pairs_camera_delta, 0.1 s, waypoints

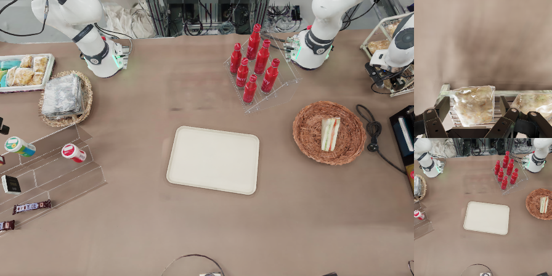R 851 -269 1043, 49 21 84, -23 -90 36, 76. Camera 950, -4 -37 -93

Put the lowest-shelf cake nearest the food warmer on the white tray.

position x=+15 y=-2 z=-1 rotation rx=+0.4 ry=+2.9 rz=-2.1 grip=-1
